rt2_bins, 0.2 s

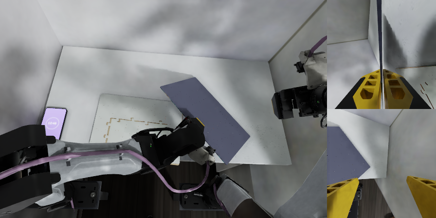R 211 -380 296, 40 -28 -87, 10 -93 34, 94. L 201 -163 119, 60 -61 -52, -32 41 -86, 2. Camera -8 -7 695, 41 -8 -91, 2 -100 10

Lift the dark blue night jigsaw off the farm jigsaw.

0 128 128 128 128 128 128 0 141 111 118 122 123 107 255
